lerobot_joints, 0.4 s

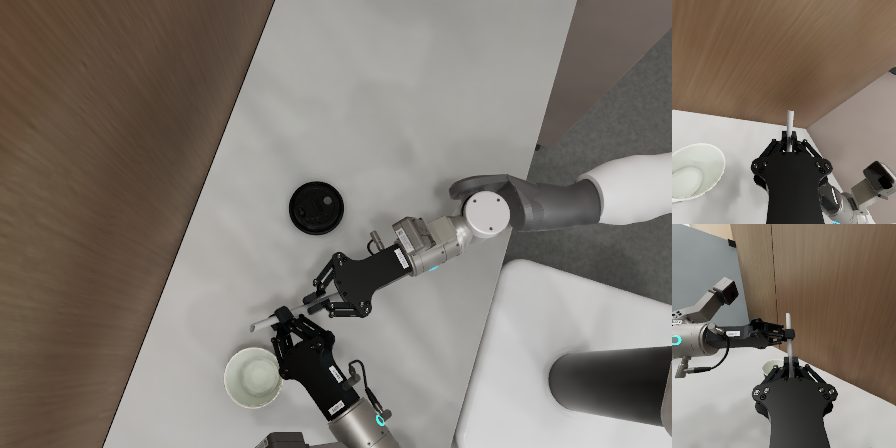R joints 23 9 -33 -84 21 4 14, 571 72 191, 71 70 10, 70 -71 0, 7. L joints -19 15 7 -96 -65 36 -3, 603 101 224, 80 -59 -5, -41 -62 67, 8. Camera 517 133 1058, 6 -19 -98, -95 -30 0
{"right_j1.pos": 23.5, "right_j2.pos": 8.9, "right_j3.pos": -32.6, "right_j4.pos": -84.1, "right_j5.pos": 20.7, "right_j6.pos": 4.0, "right_j7.pos": 13.9, "right_grip.pos": 10, "left_j1.pos": -18.9, "left_j2.pos": 15.0, "left_j3.pos": 6.7, "left_j4.pos": -95.9, "left_j5.pos": -64.5, "left_j6.pos": 36.0, "left_j7.pos": -2.7, "left_grip.pos": 11}

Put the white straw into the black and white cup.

{"right_j1.pos": 23.5, "right_j2.pos": 8.9, "right_j3.pos": -32.6, "right_j4.pos": -83.8, "right_j5.pos": 20.7, "right_j6.pos": 3.4, "right_j7.pos": 14.4, "right_grip.pos": 62, "left_j1.pos": -18.9, "left_j2.pos": 14.9, "left_j3.pos": 6.9, "left_j4.pos": -95.9, "left_j5.pos": -64.5, "left_j6.pos": 36.0, "left_j7.pos": -2.8, "left_grip.pos": 2}
